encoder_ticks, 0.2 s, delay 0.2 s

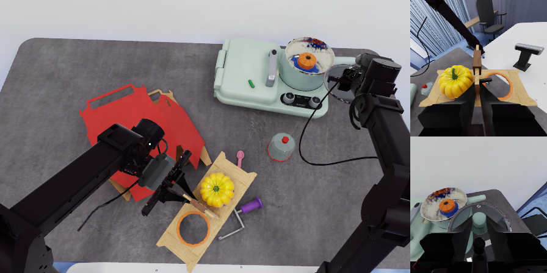R joints -15 110 89 -8 1 0, 553 -463 187, 82 -25 -51, -29 -96 1, 30. L joints -30 100 78 -65 64 105, 200 4 174, -44 -78 -44, -76 59 -28, 5. Camera 0 2 850, 48 -4 -88, -2 -100 3
1874,3304,3064,1959,2063,2051,30,1704,3184,2931,1313,2779,3246,5

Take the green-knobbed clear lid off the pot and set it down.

1813,3224,2912,2063,2056,2048,15,1705,3176,2923,1317,2799,3241,0
